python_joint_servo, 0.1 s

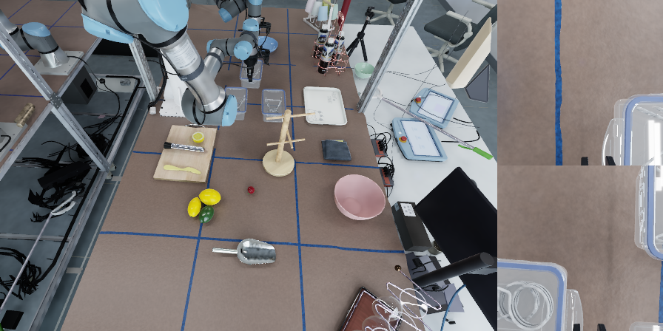R joints 21 -33 83 -92 104 76, 353 98 98, 0 9 -100, -2 -100 -9, 19. L joints -37 -93 -115 -108 -117 -64, 358 357 97, -1 -9 -100, -2 -100 9, 19. Camera 396 -1134 1002, -2 57 -82, 100 5 1
right.servo_j([0.361, -0.580, 1.442, -1.602, 1.819, 1.331])
right.gripper.move(0.019)
left.servo_j([-0.642, -1.619, -2.001, -1.886, -2.041, -1.123])
left.gripper.move(0.019)

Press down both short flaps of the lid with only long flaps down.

right.servo_j([0.349, -0.586, 1.406, -1.561, 1.809, 1.353])
left.servo_j([-0.626, -1.632, -1.952, -1.927, -2.031, -1.119])
left.gripper.move(0.020)
